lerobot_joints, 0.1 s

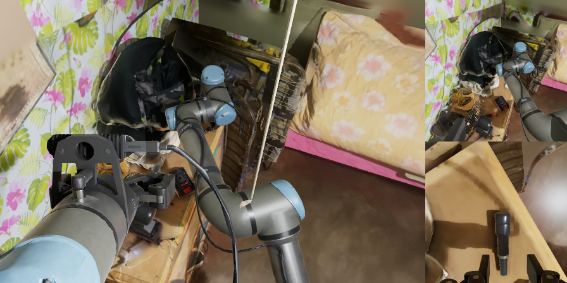R joints -62 -150 -39 -78 93 66, 822 77 56, 3 4 -100, -62 -78 -5, 43. L joints -123 -78 -31 -126 119 -34, 217 79 814, 70 13 -70, 18 -98 0, 87. Camera -9 -90 1313, 51 9 -85, 18 -98 0
{"right_j1.pos": -61.7, "right_j2.pos": -149.6, "right_j3.pos": -39.4, "right_j4.pos": -77.9, "right_j5.pos": 92.8, "right_j6.pos": 66.5, "right_grip.pos": 49, "left_j1.pos": -122.8, "left_j2.pos": -78.2, "left_j3.pos": -31.2, "left_j4.pos": -126.0, "left_j5.pos": 118.9, "left_j6.pos": -34.2, "left_grip.pos": 100}

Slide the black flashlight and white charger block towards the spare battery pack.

{"right_j1.pos": -61.7, "right_j2.pos": -150.9, "right_j3.pos": -38.5, "right_j4.pos": -77.5, "right_j5.pos": 92.8, "right_j6.pos": 66.0, "right_grip.pos": 48, "left_j1.pos": -122.8, "left_j2.pos": -78.2, "left_j3.pos": -31.2, "left_j4.pos": -126.0, "left_j5.pos": 118.9, "left_j6.pos": -34.2, "left_grip.pos": 100}
